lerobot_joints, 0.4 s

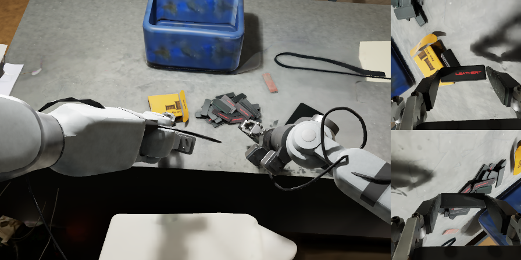R joints 13 36 -59 92 -33 4 -41, 650 -195 69, 63 23 -74, 37 76 54, 62. L joints -52 -87 120 -83 -61 25 7, 664 44 58, 59 -3 -81, -76 31 -57, 62. Camera 145 1 850, 55 -5 -83, -3 -100 4
{"right_j1.pos": 13.3, "right_j2.pos": 36.1, "right_j3.pos": -59.4, "right_j4.pos": 91.9, "right_j5.pos": -33.2, "right_j6.pos": 4.1, "right_j7.pos": -41.3, "right_grip.pos": 62, "left_j1.pos": -51.7, "left_j2.pos": -86.7, "left_j3.pos": 119.7, "left_j4.pos": -83.2, "left_j5.pos": -61.0, "left_j6.pos": 25.2, "left_j7.pos": 6.7, "left_grip.pos": 62}

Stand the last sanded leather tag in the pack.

{"right_j1.pos": 15.5, "right_j2.pos": 39.2, "right_j3.pos": -64.7, "right_j4.pos": 95.6, "right_j5.pos": -48.1, "right_j6.pos": 4.6, "right_j7.pos": -43.9, "right_grip.pos": 52, "left_j1.pos": -51.0, "left_j2.pos": -89.4, "left_j3.pos": 120.7, "left_j4.pos": -79.7, "left_j5.pos": -43.5, "left_j6.pos": 22.4, "left_j7.pos": 16.9, "left_grip.pos": 51}
